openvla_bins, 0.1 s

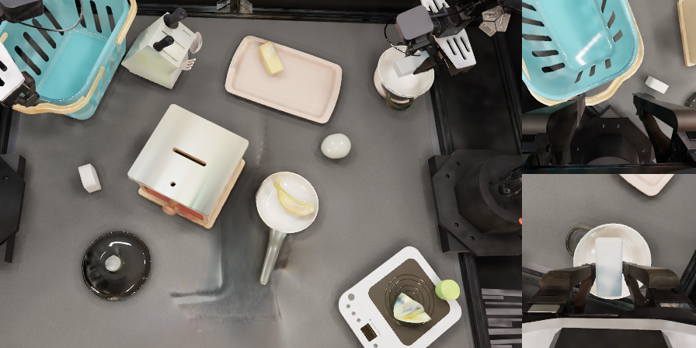R 293 -212 824, -26 33 91, -36 -91 23, 29. L -358 -129 630, 1 18 98, 73 67 -13, 52. Camera 781, 10 -30 -95

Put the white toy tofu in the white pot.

128 128 128 129 128 129 92 128 128 128 128 128 128 255
